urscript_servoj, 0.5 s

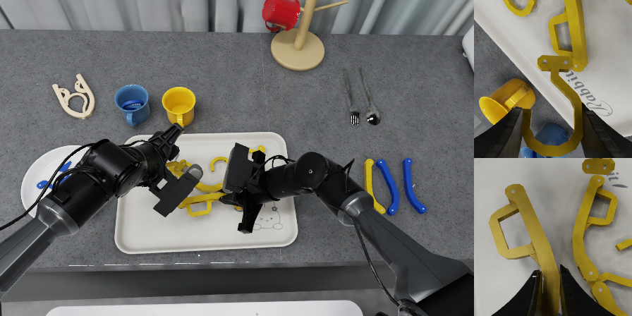R joints 27 86 -57 47 46 -77, 273 -46 66, 14 66 -74, 97 -24 -3, 12. L joints -38 89 -75 6 49 97, 340 80 113, 54 -17 -83, -54 69 -49, 46. Camera 12 -16 745, 45 -7 -89, -5 -100 6
servoj([0.4725, 1.5050, -0.9964, 0.8250, 0.8093, -1.3513]) # right
rq_move(224) # right
servoj([-0.6694, 1.5620, -1.3081, 0.1088, 0.8512, 1.6959]) # left
rq_move(138) # left

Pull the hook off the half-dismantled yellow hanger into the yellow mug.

servoj([0.4717, 1.5050, -0.9989, 0.8250, 0.8110, -1.3513]) # right
rq_move(255) # right
servoj([-0.7420, 1.6175, -1.4034, 0.5359, 0.8621, 1.7338]) # left
rq_move(252) # left
